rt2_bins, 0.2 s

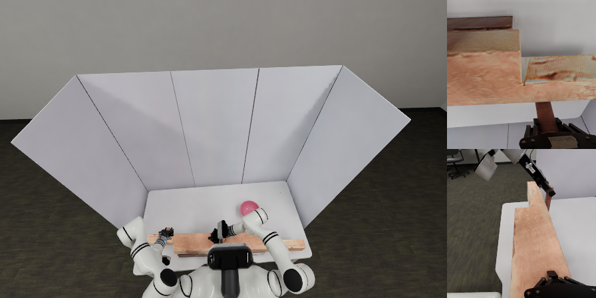R 281 93 157, 1 72 -70, 100 -2 0, 0. L 337 358 184, 68 -1 -74, 2 100 1, 30. Camera -77 34 1421, 66 -4 -75, -5 -100 1

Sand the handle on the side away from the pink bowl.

0 128 128 128 128 128 128 255 128 118 128 128 128 128 255
